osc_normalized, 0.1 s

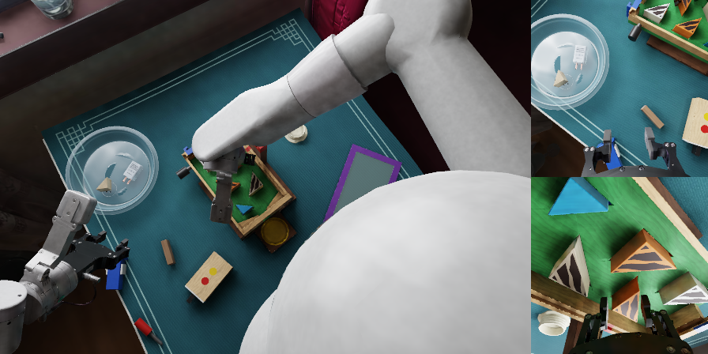R 389 -26 72, 17 -13 -98, 62 79 0, 39. L 334 281 196, 32 -38 -87, -77 -64 0, 40. Camera 124 56 916, 22 -14 -97, -52 -86 0

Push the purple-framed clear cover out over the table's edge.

[0.000, -0.002, 0.078, 0.000, 0.000, 0.000, -0.17, 0.000, 0.000, 0.000, 0.000, 0.000, 0.000, -0.15]
